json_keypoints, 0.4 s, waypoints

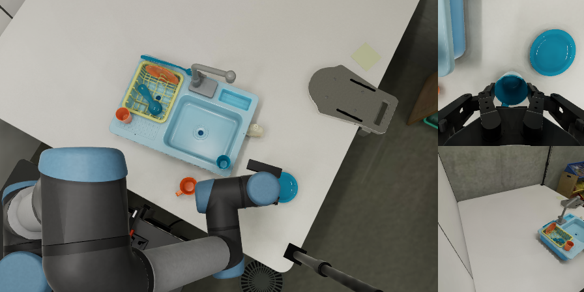R 404 -380 69, -1 0 -100, 16 -99 0, 52. Camera 308 -313 1191, 16 8 -98, 45 -90 0
{"arm": {"points": [405.0, -379.7, 188.8, 398.2, -344.2, 68.9, 409.9, -415.0, 68.7]}}

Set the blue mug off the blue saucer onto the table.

{"arm": {"points": [392.3, -367.4, 165.4, 388.2, -348.6, 45.4, 394.4, -386.1, 45.3]}}
